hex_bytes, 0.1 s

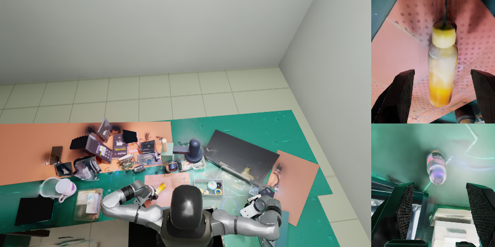R 354 1122 157, -18 98 -9, -44 0 90, 44. L -160 1142 251, 14 98 14, -71 0 70, 50. Camera 1199, 2 85 53, 100 -2 0

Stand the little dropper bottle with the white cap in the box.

80380181C8008008007868008008007FC8007F9647
